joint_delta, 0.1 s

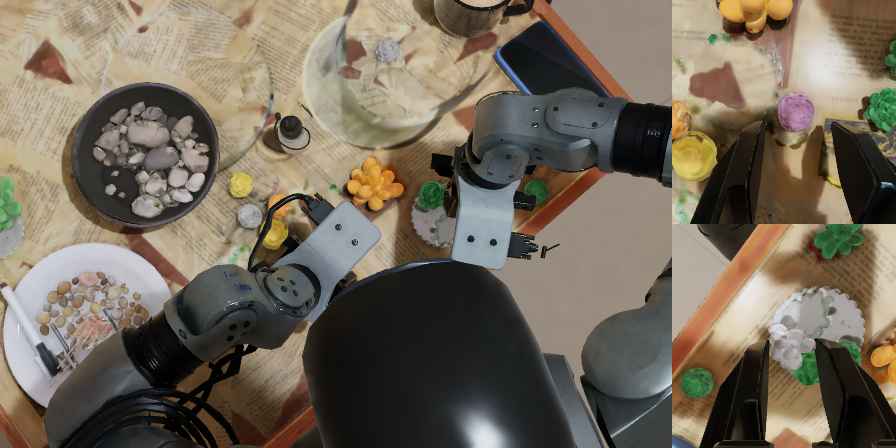R joints -66 -64 74 -13 -9 -14 69, 184 -122 58, -22 12 -97, 47 88 1, 24. L joints -46 45 -54 -32 -77 69 30, 179 22 33, 21 -41 -89, -89 -46 1, 38. Camera 88 49 913, 15 -5 -99, -31 -95 0

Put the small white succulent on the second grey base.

R514512506510480498484486 L500500500500500500500499
